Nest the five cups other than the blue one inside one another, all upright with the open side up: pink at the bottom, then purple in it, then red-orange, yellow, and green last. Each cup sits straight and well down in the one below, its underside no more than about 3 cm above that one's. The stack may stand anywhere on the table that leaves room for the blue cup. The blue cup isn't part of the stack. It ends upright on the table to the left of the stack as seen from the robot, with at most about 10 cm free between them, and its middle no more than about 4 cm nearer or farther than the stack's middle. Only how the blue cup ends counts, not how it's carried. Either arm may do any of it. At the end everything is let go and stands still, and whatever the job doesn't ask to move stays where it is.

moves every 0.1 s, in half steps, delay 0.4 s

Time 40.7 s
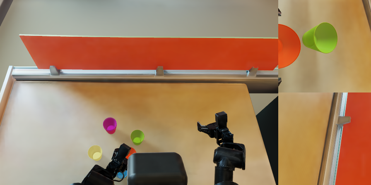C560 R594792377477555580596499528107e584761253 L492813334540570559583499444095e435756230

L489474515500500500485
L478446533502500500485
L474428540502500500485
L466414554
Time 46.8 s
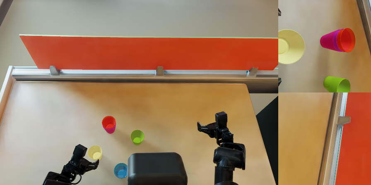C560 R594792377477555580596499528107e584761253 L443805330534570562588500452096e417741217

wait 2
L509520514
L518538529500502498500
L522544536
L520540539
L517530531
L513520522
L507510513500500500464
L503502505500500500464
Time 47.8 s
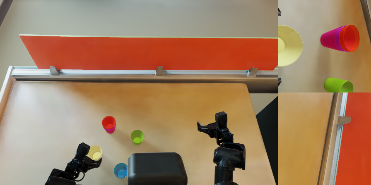C560 R594792377477555580596499528107e584761253 L445812335535570562587499451096e418745222

L505482513500500502474
L506466521500500502484
L517430543502500500484
L519408553502500500484
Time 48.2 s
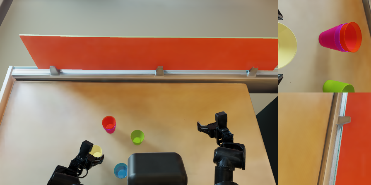C560 R594792377477555580596499528107e584761253 L448815338536570562587499451082e419748227

L522390569
L523394571
L528404574
L529416572
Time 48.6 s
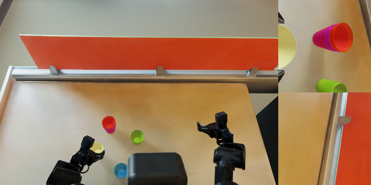C560 R594792377477555580596499528107e584761253 L450807343535572560587498452077e419749231

L518448545
L506476521
hold
hold
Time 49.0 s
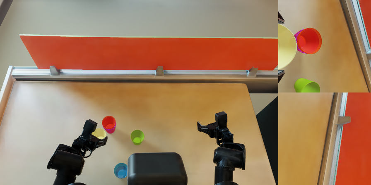C560 R594792377477555580596499528107e584761253 L455789355535571561587499451077e418754246

hold
hold
hold
L508496521
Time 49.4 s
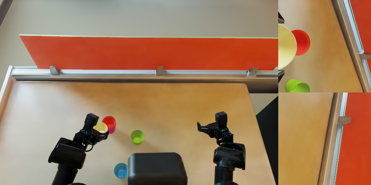C560 R594792377477555580596499528107e584761253 L456784359535570562587499451077e419755253

L517490543
L524482558
L525484562
L525494562
L525502562500500502490
L520522545
L512540528
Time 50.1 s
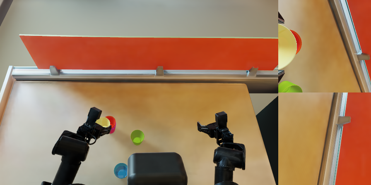C560 R594792377477555580596499528107e584761253 L459782367535571562587499451077e421755262

L504560509
L502566500
L501566494
L501560494
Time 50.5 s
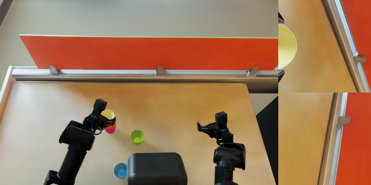C560 R594792377477555580596499528107e584761253 L464785378535570562587500451077e424756271

L499542496
L499528496
L500514498500500500520
L499508496500500500520
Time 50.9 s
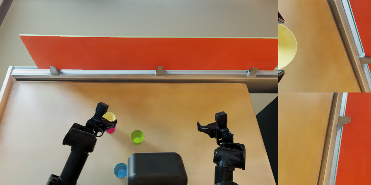C560 R594792377477555580596499528107e584761253 L464797379535570562587500451077e425757269

L509492492500500500516
L516478487500500500505
L536468474
L546468464
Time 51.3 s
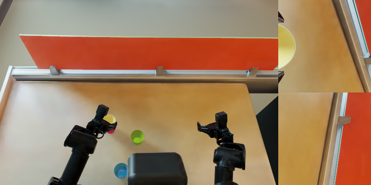C560 R594792377477555580596499528107e584761253 L464801379535571562587500451085e426757268

L557482458
L558494455
L561508451
L560512453
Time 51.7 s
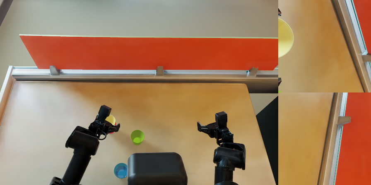C560 R594792377477555580596499528107e584761253 L468797375534571562587500451095e428758266

L560518453
L558518453
L537512470e503502485
L531512473e498500490
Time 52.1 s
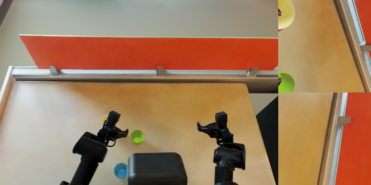C560 R594792377477555580596499528107e584761253 L480796367534570562587501452095e433760261

L526512476
L535516470
L523508483
L516510487
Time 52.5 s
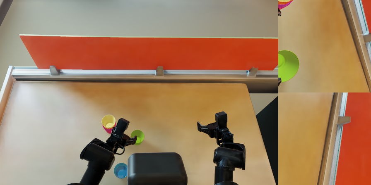C560 R594792377477555580596499528107e584761253 L489798360535570562587500451095e437761256

L514514489
L515516485e491498498
L512514487e488498500
L505512493
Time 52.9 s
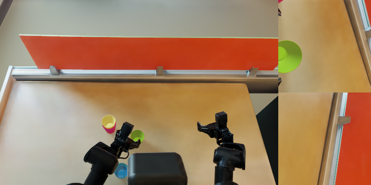C560 R594792377477555580596499528107e584761253 L494800356535570562587500451095e438762254

L509510492
L508510490
L508512490
L505508495e493498504
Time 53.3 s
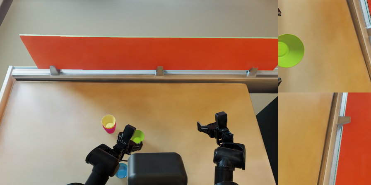C560 R594792377477555580596499528107e584761253 L497803354535570562587500451095e438762253

L503504495e491498506
hold
hold
hold
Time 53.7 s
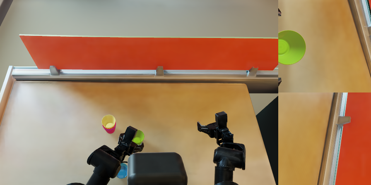C560 R594792377477555580596499528107e584761253 L499805352535570562587500451095e438762252

hold
L508516519
L516534536
L520542539
L522540536
L518530527
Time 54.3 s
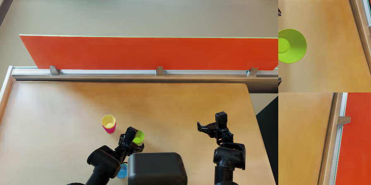C560 R594792377477555580596499528107e584761253 L499806353535571562587500451095e437761253

L514518518e497498527
L508508509500498500465e488496521
L499504504500500502465
L493488504500500500474
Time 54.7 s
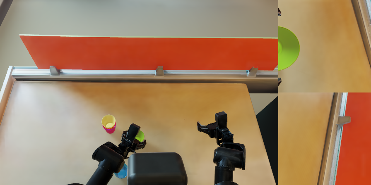C560 R594792377477555580596499528107e584761253 L502813360534571562587500451095e440762259

L485472505500500500485
L470442514500500500485
L459422521500500500485
L453406530
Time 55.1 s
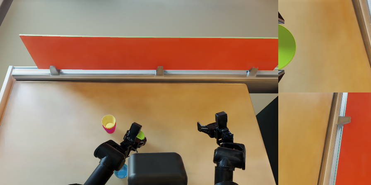C560 R594792377477555580596499528107e584761253 L504815361534571562588500452076e439762263

L451406529
L447408529e468486535
L443410530e467482539
L437422533
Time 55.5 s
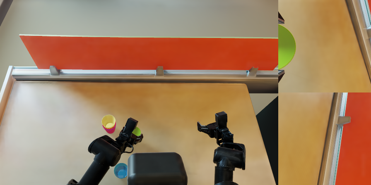C560 R594792377477555580596499528107e584761253 L498803363535572561587499451076e436761265

L443430532
L467462519
L488484511
hold
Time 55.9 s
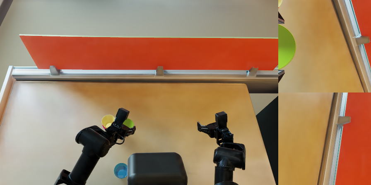C560 R594792377477555580596499528107e584761253 L488786368535571561587499451076e431758272

hold
L479494506
L457490517
L438490527
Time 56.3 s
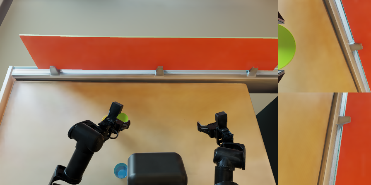C560 R594792377477555580596499528107e584761253 L482779371534571562588500452076e429756276

L440492527
L440502527e441470502
L440510527e440466498
L453534518
L479550506
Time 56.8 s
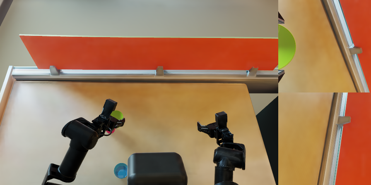C560 R594792377477555580596499528107e584761253 L474778374535571561587499451076e423753277

L495568495
L496570493
L500566492
L501558494
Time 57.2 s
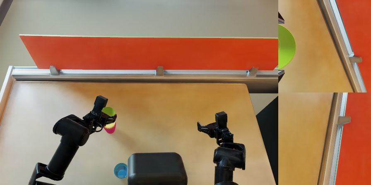C560 R594792377477555580596499528107e584761253 L464781380534570563588500452076e414749277

L501542494
L501530494
L499516496500502498521
L501508496500502498521
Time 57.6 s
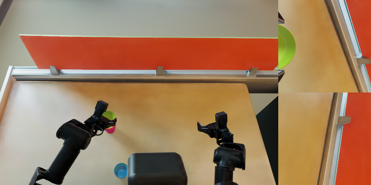C560 R594792377477555580596499528107e584761253 L464793380534570562588500452076e413749274

L500492488500500500516
L503478477500500500505
L506472458
L508474441
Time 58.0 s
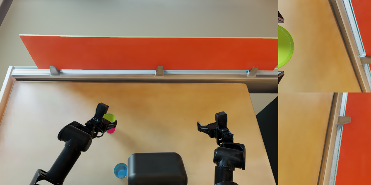C560 R594792377477555580596499528107e584761253 L464797379535570562587499451085e413749272

L510488431
L510500429498502500500
L511512424
L511516426498502502500e500502433
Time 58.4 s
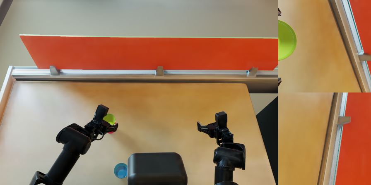C560 R594792377477555580596499528107e584761253 L465792373536570562587499451095e412749268

L513520426498504500500e500498431
L515520423
L511520424
L511522426498502500500
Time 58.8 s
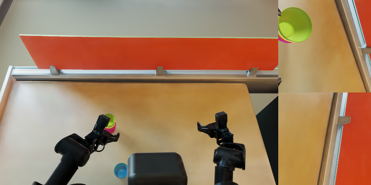C560 R594792377477555580596499528107e584761253 L468792360536570562587500450095e410749257

L513522426
L513522424498504500500
L514522421
L512522422
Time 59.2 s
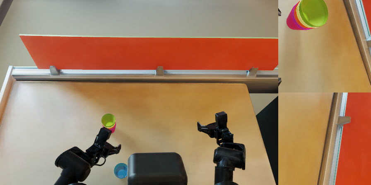C560 R594792377477555580596499528107e584761253 L470795346537570561586500449095e410748244

L514522421498504500500
L514522421
L513522426e498468451
L511518436496502499500
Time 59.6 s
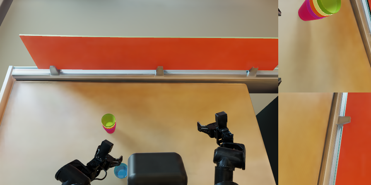C560 R594792377477555580596499528107e584761253 L473798332538570561585500447095e407742233

L512514449
L506508470
L505508474
L503506477500502500500
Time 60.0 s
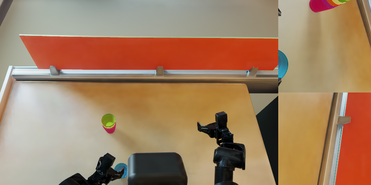C560 R594792377477555580596499528107e584761253 L475802319539570560584501446095e405736224

L505508473
L501508477
L502506479
L502506481
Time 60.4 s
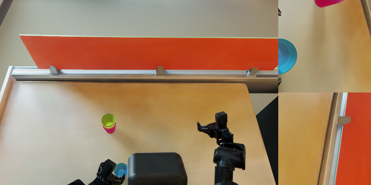C560 R594792377477555580596499528107e584761253 L477803313539570560584500445095e405733220

L502506481
L502506481
L501506487
L501504494
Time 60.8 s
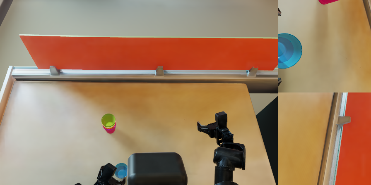C560 R594792377477555580596499528107e584761253 L477804309540570559583500445095e405731219

hold
hold
hold
hold
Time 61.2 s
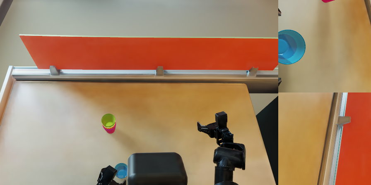C560 R594792377477555580596499528107e584761253 L478804307540570559583499444095e405730218

L509520512500502500500
L520540527
L526542537
L526534536
L517520525
L512514518
L510514516
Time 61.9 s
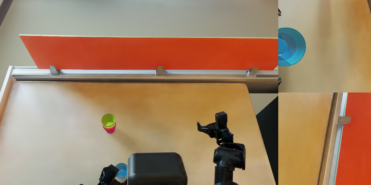C560 R594792377477555580596499528107e584761253 L480810309540571559583500444095e407734220

L507508513500502500464
L504502507500502500464
L499492506500500500474
L496486509500500500484
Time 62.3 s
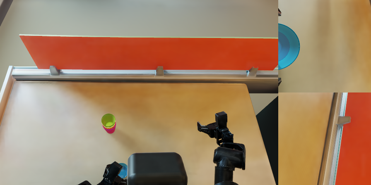C560 R594792377477555580596499528107e584761253 L483815314540570559583500444095e411740223

L491476516500500500484
L486468521502500500484
L492474520
L498490509
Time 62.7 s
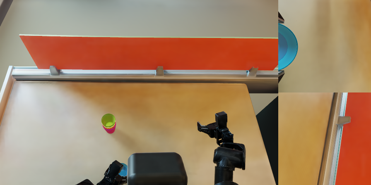C560 R594792377477555580596499528107e584761253 L483815315540571558582500443077e411741225

L500496502
L501496504
L501496504
L501496504
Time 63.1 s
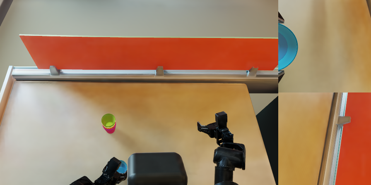C560 R594792377477555580596499528107e584761253 L481811317540571558582500443077e410741225

L501496504
hold
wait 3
L484500520500498500490
L468498541500496500490
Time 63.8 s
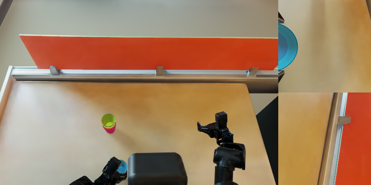C560 R594792377477555580596499528107e584761253 L481811318540570559582500443077e410741226

L453496557500494502490
L453496559
L453496559500494502490
L451496559500494502490
L453496559502494502490
L453496559502494502490
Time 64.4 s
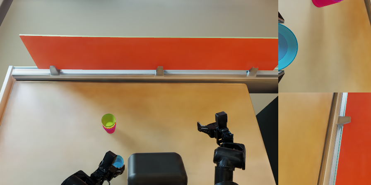C560 R594792377477555580596499528107e584761253 L475810325540571559584499445077e409742229

L454496556500494500490
L453494559
L453496559502494502490
L451496559500494502490e505512532
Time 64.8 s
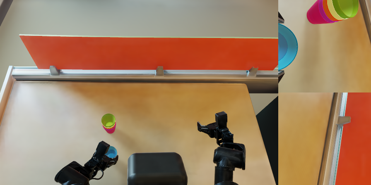C560 R594792377477555580596499528107e584761253 L466809337537571560585499448077e408744235

L453496557500494500490
L453492561502494500490
L457496558502494500490
L455494560500494502490
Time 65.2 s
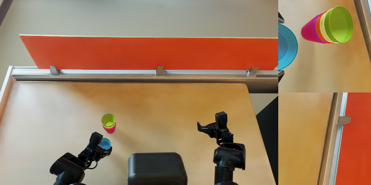C560 R594792377477555580596499528107e584761253 L457809348535571561587499451077e408745241

L455494558500494502490
L453494559
L454500556500496500490
L453500559500494500490
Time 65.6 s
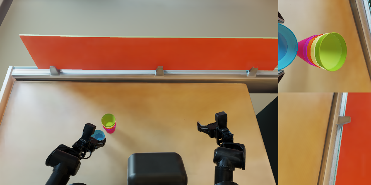C560 R594792377477555580596499528107e584761253 L449808359533571562589499454077e408747249

L458510556502494500490
L462520553
L481530528
L494532511
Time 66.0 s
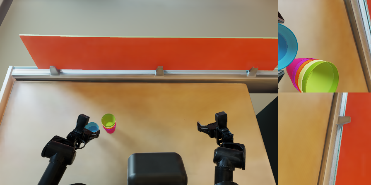C560 R594792377477555580596499528107e584761253 L439808370531571563590499457077e407747257

L502530500
L502524498
L502510500
L504504499
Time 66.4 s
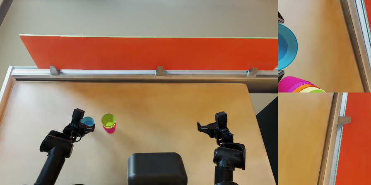C560 R594792377477555580596499528107e584761253 L433811378530570565591500459077e408747264

L502502502500498500520e510508500
L502504502500498500520
L504492499500500500515
L499484496498500500505
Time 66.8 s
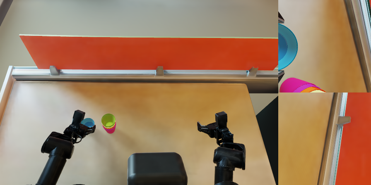C560 R594792377477555580596499528107e584761253 L433815378530571564591499459077e409748264

L492460489
L486442480
L478436464502500502511
L471442447500498502511
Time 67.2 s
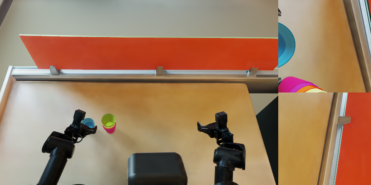C560 R594792377477555580596499528107e584761253 L434814378530570565591499459095e410748264

L470458445498498502508
L475466456
L484486473
L490498490
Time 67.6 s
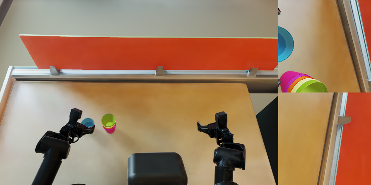C560 R594792377477555580596499528107e584761253 L432801373530570565591499459101e405745259

L495504495
L495502497
L495504497
L495504497
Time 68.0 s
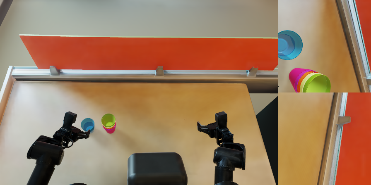C560 R594792377477555580596499528107e584761253 L428795367530570565591499459106e402742252

L498502498
hold
hold
hold
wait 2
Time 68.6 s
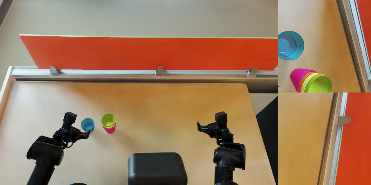C560 R594792377477555580596499528107e584761253 L428796366529571564591499459106e402742252

hold
hold
hold
hold
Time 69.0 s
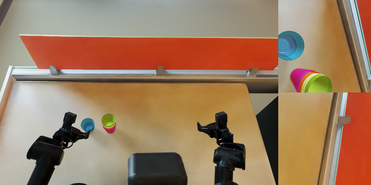C560 R594792377477555580596499528107e584761253 L428796366529571565591499459106e402742252

hold
hold
hold
hold
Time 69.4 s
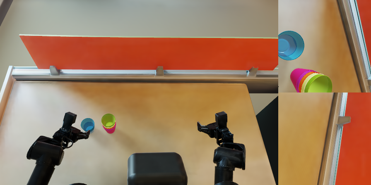C560 R594792377477555580596499528107e584761253 L428796366529571564591499459106e402742252

done
